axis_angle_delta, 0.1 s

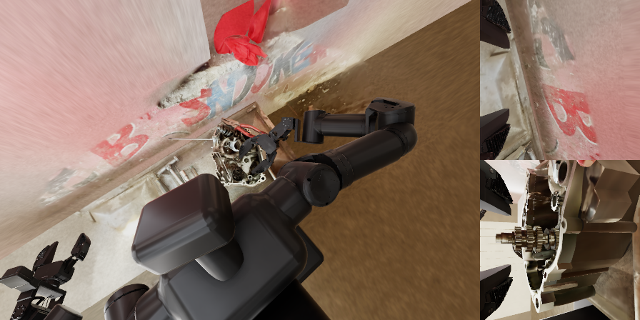R 177 -211 143, 1 85 -53, -100 1 1, 70. L 371 442 228, 74 -31 -59, -38 -92 1, 82. Camera 48 -71 1009, 18 -15 -97, -64 -77 0

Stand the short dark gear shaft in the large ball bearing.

right position: 0.2 -1.7 1.8; rotation: -0.06 -0.15 -0.99 0.6; gripper: 8.2
